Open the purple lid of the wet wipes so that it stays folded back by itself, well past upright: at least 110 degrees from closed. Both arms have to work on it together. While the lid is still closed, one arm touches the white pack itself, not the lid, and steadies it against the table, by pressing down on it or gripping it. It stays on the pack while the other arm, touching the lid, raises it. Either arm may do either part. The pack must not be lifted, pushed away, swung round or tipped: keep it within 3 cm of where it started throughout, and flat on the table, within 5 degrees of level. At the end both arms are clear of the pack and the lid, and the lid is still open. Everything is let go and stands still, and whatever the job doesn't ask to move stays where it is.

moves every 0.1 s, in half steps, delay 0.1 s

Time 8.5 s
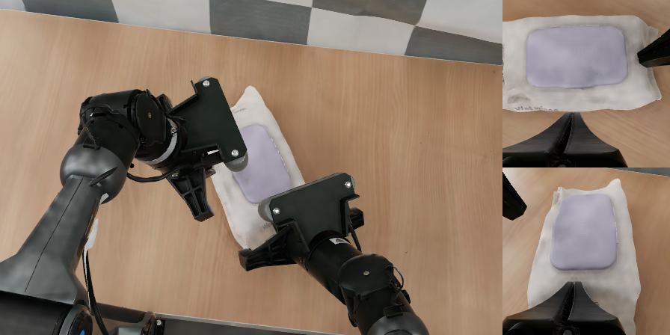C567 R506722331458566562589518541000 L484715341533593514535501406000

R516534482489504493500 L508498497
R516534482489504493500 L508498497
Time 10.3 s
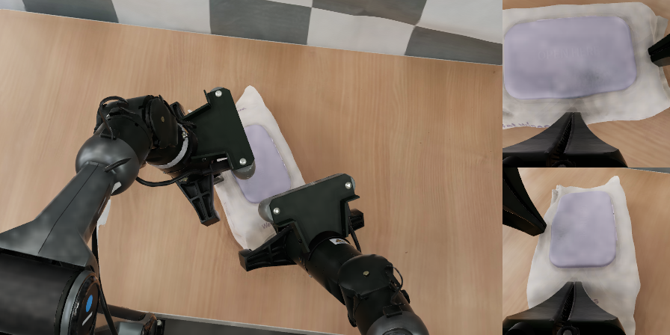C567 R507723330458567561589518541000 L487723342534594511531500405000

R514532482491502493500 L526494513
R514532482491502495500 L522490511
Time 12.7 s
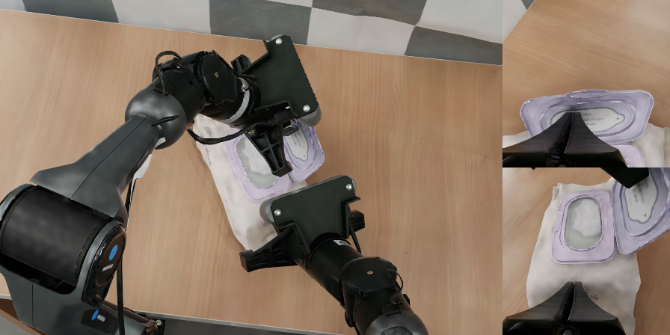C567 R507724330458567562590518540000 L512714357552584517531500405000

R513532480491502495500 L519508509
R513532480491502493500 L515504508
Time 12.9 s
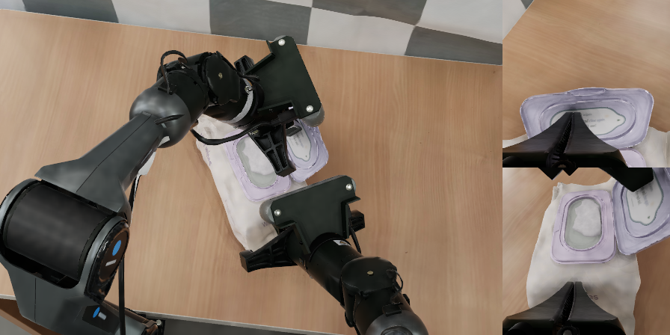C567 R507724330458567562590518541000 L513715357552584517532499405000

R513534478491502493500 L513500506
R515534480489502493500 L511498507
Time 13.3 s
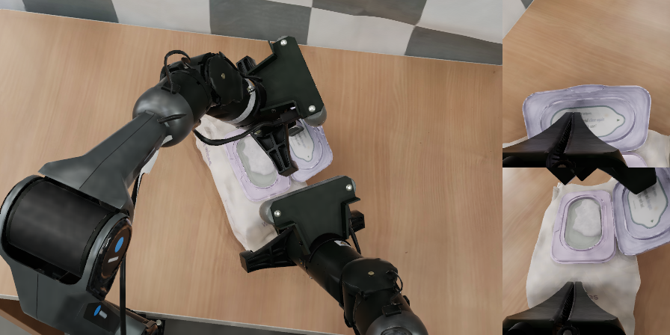C567 R507724330458567562590518541000 L514715357552584517532499405000

R515534480489502493500 L509498505
R513534478489502493500 L509498505
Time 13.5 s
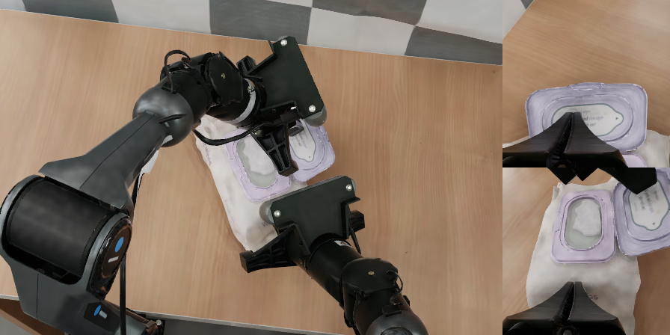C567 R507724330458566562590518541000 L514715357552584517532499405000

R515534478489502493500 L509498505
R515534478489504493500 L509498505
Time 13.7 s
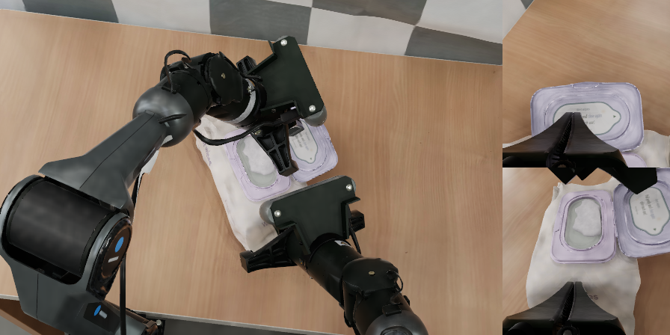C567 R507724330458566562590518541000 L514715357552584517532499405000

R513534478489502493500 L509498505
R515534478489502493500 L506498503
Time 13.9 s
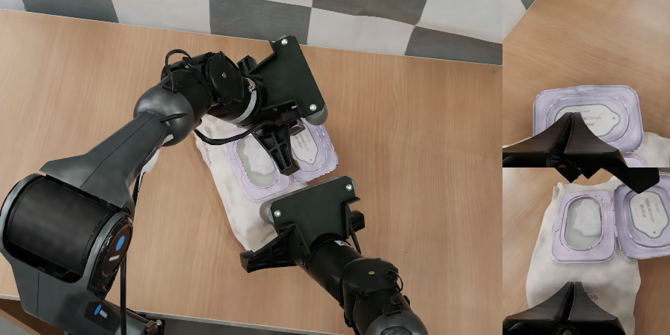C567 R507724330458567562590518541000 L514715358553583517532499405000

R515534478489502493500 L504498501
R513534478489502495500
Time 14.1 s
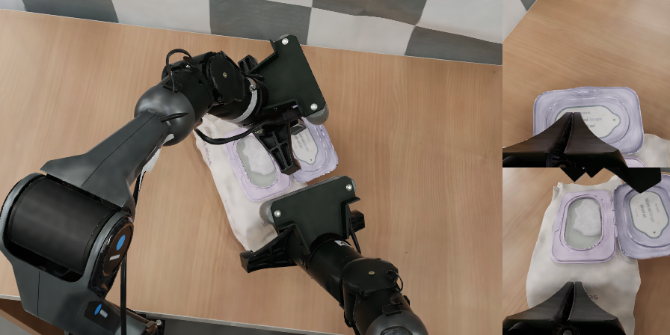C567 R507724330458567562589518541000 L515715358553583517532499405000

R515534478489504493500
R515534478489502493500
R515534478489504493500
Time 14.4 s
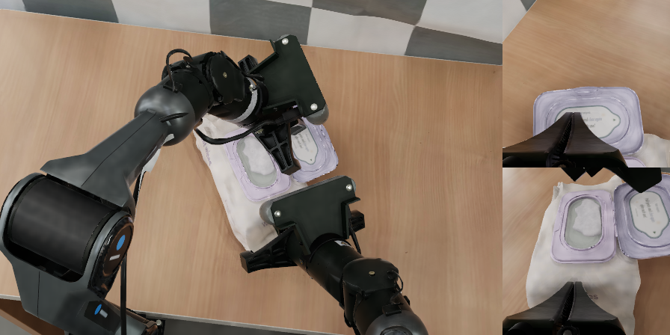C567 R507724330458567562589518541000 L515715358553583517532499405000

R513534478489502493500
R513534478489502493500
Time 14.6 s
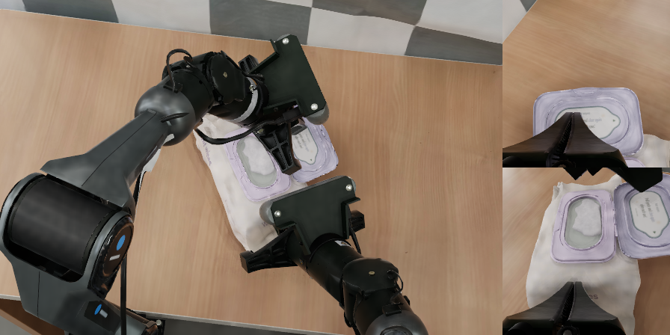C567 R507724330458567562589518541000 L515715358553583517532499405000

R513534478489504493500
R515534478489504493500
R515534478489504495500
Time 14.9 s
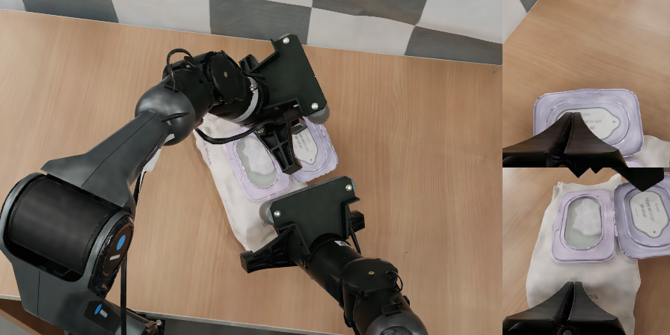C567 R507724330459567562590518541000 L515715358553583517532499405000

R515534478489502495500
R513534478489502495500
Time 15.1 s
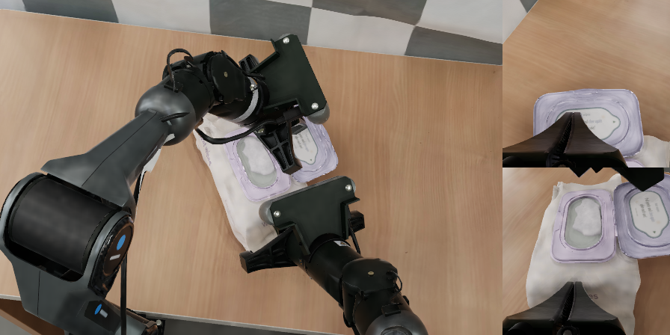C567 R507724330459567562590518541000 L515715358553583517532499405000

R515534478489502493500
R515534478489502493500
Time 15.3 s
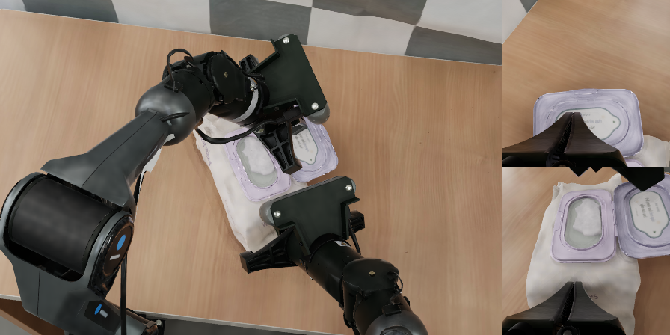C567 R507724330458567562589518541000 L515715358553583517532499405000

R515534478489504493500
R511516476489502495540 L488490502500500500540
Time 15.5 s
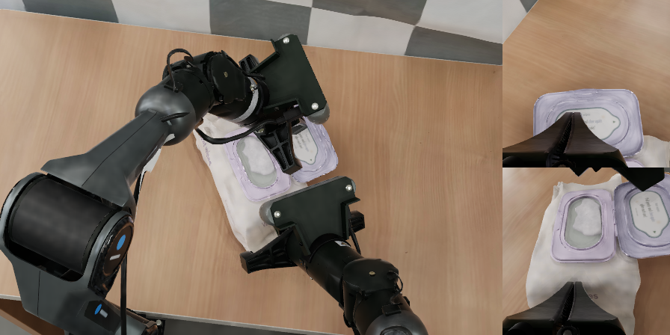C567 R507724330458567562589518541000 L515715358553583517532499405000

R517504475489504493540 L488490502500500500540
R519476477491504493540 L478482499498500500540
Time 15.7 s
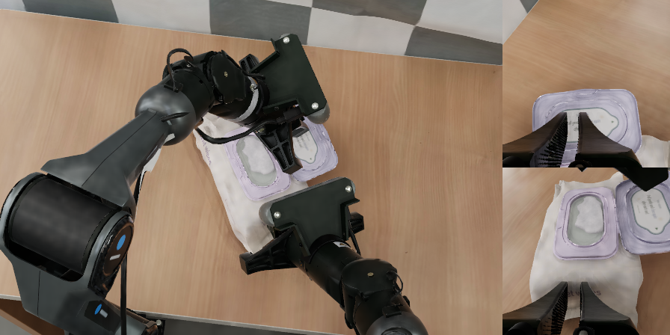C567 R507725328458569559589519541031 L515715359553583518533499405030

R518452485495504495540 L469474498498502500540
R511456492498504498540 L475478495498502500540
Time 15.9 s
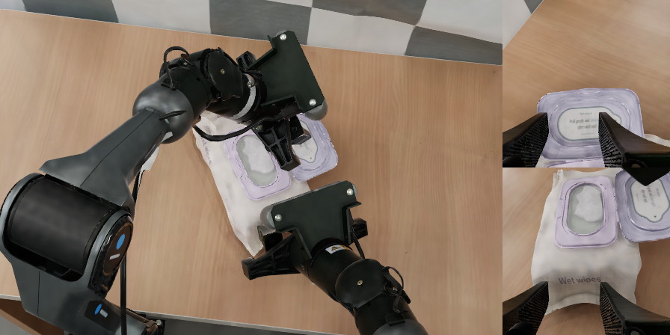C567 R508722327460571558590518540060 L513713359553583518534499406059

R514452482498502498540 L465466495500502502540
R517442475500504498523 L453456496500502502524
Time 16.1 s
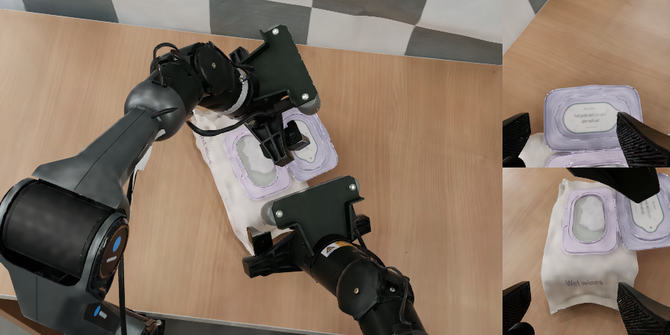C567 R508718326460572557590519540092 L512712359554583518533499406090

R515448478500502498508 L457460496500502502509
R514464482 L467472494
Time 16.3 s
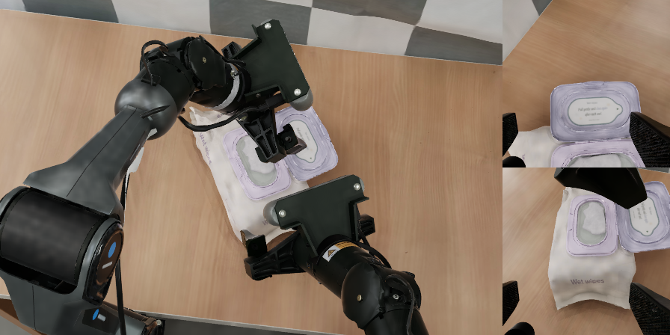C567 R509712324460571558590518540099 L508708360554582518534499406099

R511478488 L479484491
R509482491 L483488490
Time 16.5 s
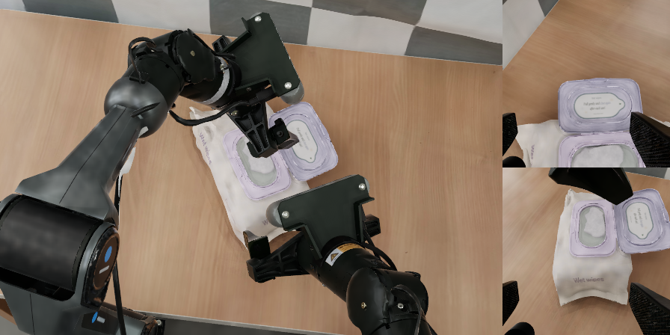C567 R510711323460571557590518541099 L507707360554582518534499406099

R509482493 L483488492
R509482495 L481488495
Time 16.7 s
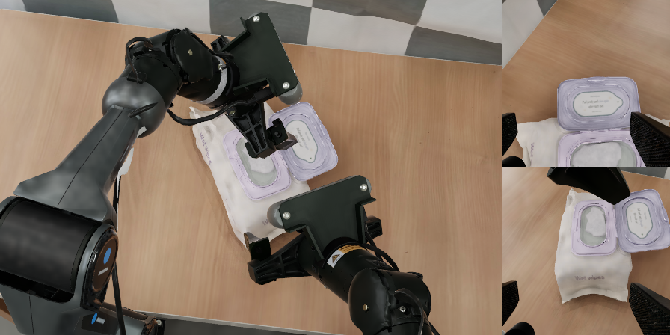C567 R510710322460572557590518541099 L506706360554582518534499406099

R507486495 L485490494
R508490497 L487492494
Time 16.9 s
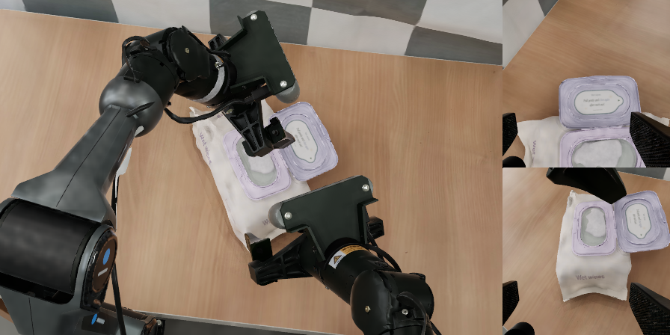C567 R510708322460572557590518541099 L505705360554582518534499406099

R506494499 L491494491
R506496501 L491494493
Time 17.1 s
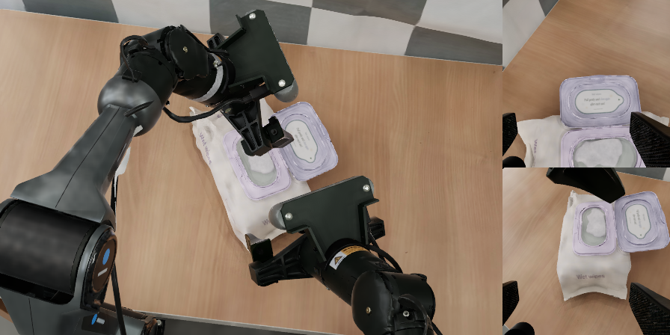C567 R510708321460572557590518540099 L505705360554582518534499406099

R506496501 L491494493
R506496501 L491496493
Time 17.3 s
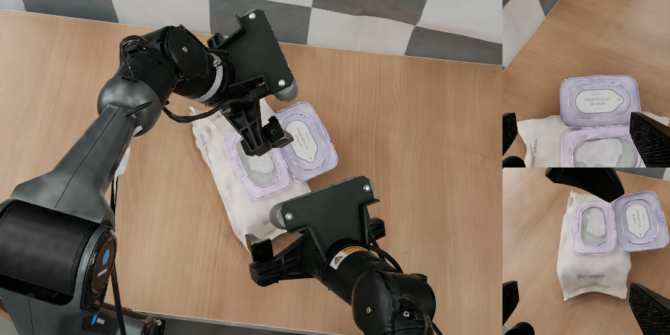C567 R510708321460572557590518540099 L505705360554582518533499406099

R504496501 L491496493
R504496501 L491496493
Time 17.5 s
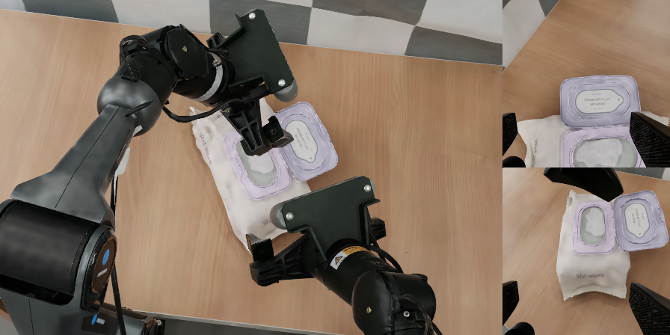C567 R510708321460572557590518540099 L505705360554582518533499406099

R504496501 L491496493
R504496501 L491496493
R504496501 L491496491
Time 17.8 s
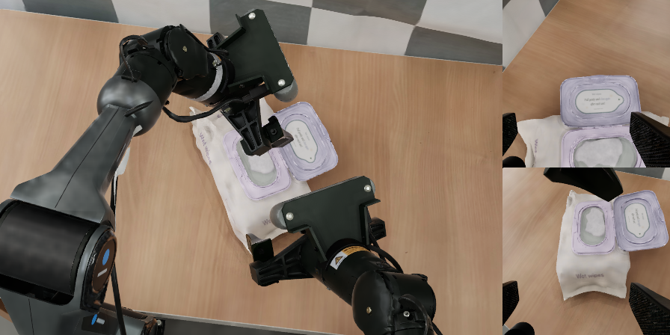C567 R510708321460572557590518540099 L505705360554583518533499406099

R504494501 L493496493
R504496501 L497498494
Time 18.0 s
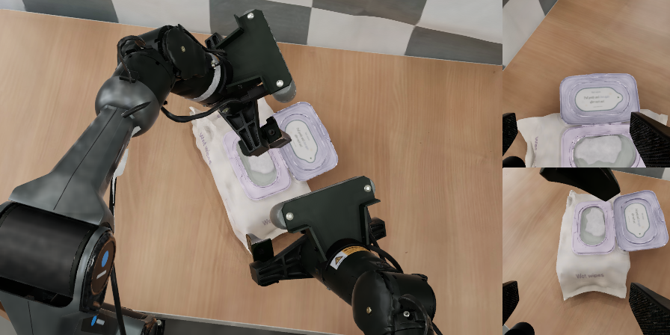C567 R510708321460572557590518540099 L505705359553583518533499406099

R504496501 L497500496
R504496501
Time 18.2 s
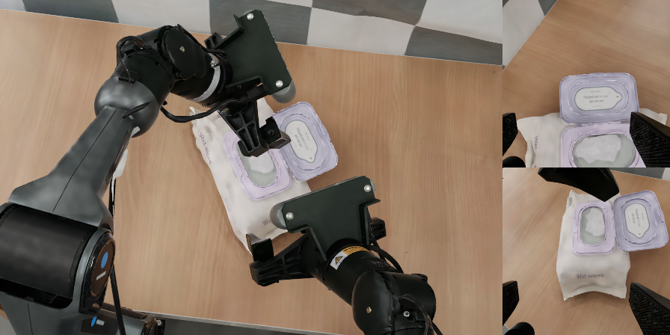C567 R510708321460572557590518540099 L504705359553583518533499406099

R504496501
R504496501
R504496501
R504496501
R504496501
R504498501
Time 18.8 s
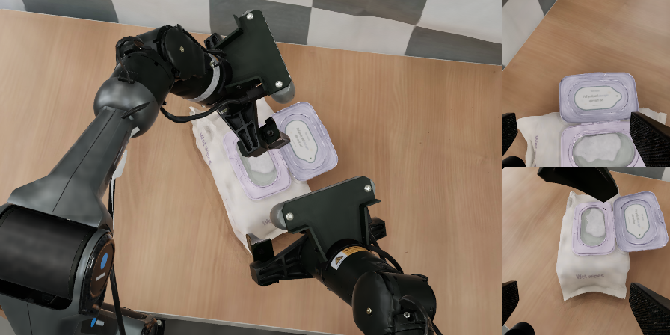C567 R511708322460572557590518540099 L504704359553583518533499405099

R504498501
R504498501
R502498502
R502498502
R502498502
R504496501
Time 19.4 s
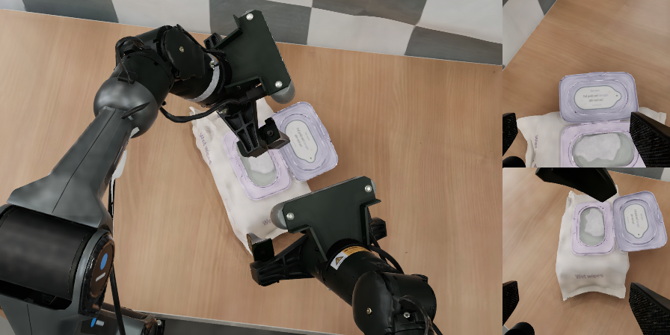C567 R511708321460572557590518540099 L504704359553583518533499405099

R504496501
R502496502
